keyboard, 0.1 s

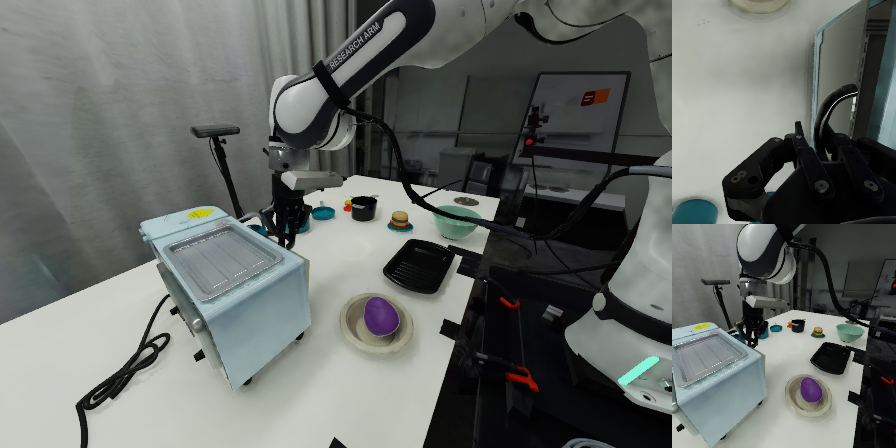R -130 288 471, -12 98 -17, -68 -21 -70, 27. Camera 451, -1 46 89, 100 3 0

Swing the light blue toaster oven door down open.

> d6 f6 w6 k1 j1
